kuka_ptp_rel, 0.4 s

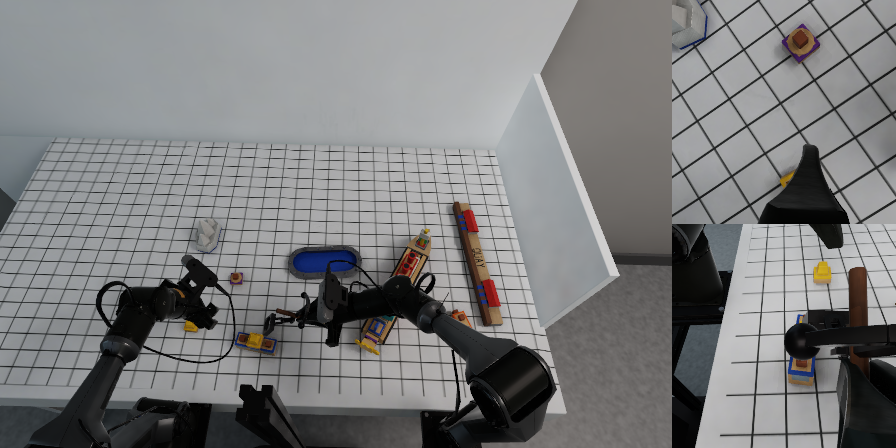R joints 33 86 -46 77 47 -107, 195 29 158, -6 86 -51, 99 0 -11, 8. L joints -5 61 -40 -7 50 37, 233 257 127, 39 -15 -91, -58 -81 -11, 55. Camera -101 -35 988, 54 0 -84, 3 -100 2

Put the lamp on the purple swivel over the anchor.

R: GRIP(0.0)
L: PTP_REL {A1 5.90, A2 2.21, A3 2.86, A4 1.32, A5 -1.17, A6 -9.55}
L: GRIP(55.6)
